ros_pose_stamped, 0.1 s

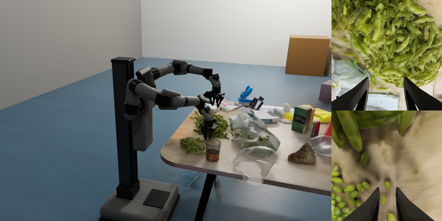R 486 -47 26, 1 0 -100, 98 -18 1, 20. L 489 195 172, 0 -1 -100, -85 52 0, 44. Base. Camera 742 -1731 830, -28 90 -34, 95 30 0
right_pose: {position: {x: 0.4862, y: -0.0467, z: 0.0261}, orientation: {x: 0.770, y: 0.639, z: 0.003, w: 0.004}}
right_gripper: {position: 0.0200}
left_pose: {position: {x: 0.4887, y: 0.1953, z: 0.1721}, orientation: {x: 0.490, y: -0.872, z: 0.002, w: 0.002}}
left_gripper: {position: 0.0441}
base: {forward: 0.0000, left: 0.0000, turn_left: 0.000}

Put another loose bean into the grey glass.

right_pose: {position: {x: 0.4860, y: -0.0460, z: 0.0205}, orientation: {x: 0.770, y: 0.639, z: 0.003, w: 0.004}}
right_gripper: {position: 0.0209}
left_pose: {position: {x: 0.4887, y: 0.1956, z: 0.1719}, orientation: {x: 0.491, y: -0.871, z: 0.002, w: 0.001}}
left_gripper: {position: 0.0447}
base: {forward: 0.0000, left: 0.0000, turn_left: 0.001}
